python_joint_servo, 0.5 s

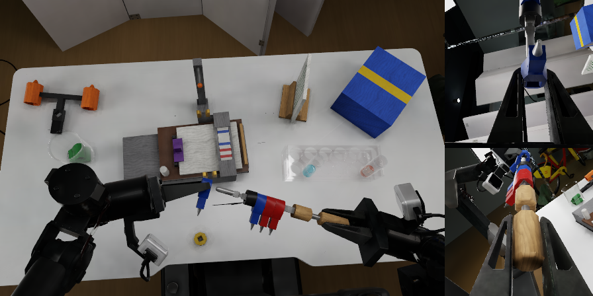R joints 10 77 -19 -79 60 57, 204 -149 323, 30 93 19, 80 -14 -58, 22. L joints -24 92 -70 -10 -57 111, 266 54 358, 14 -99 -10, 21 12 -97, 21. Camera 159 29 895, 30 -2 -95, -6 -100 0
right.servo_j([0.167, 1.344, -0.333, -1.375, 1.043, 0.990])
right.gripper.move(0.022)
left.servo_j([-0.423, 1.599, -1.222, -0.180, -1.003, 1.933])
left.gripper.move(0.021)

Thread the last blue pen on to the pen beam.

right.servo_j([0.167, 1.344, -0.333, -1.375, 1.040, 0.990])
right.gripper.move(0.000)
left.servo_j([-0.527, 1.617, -1.215, -0.226, -0.907, 1.916])
left.gripper.move(0.000)
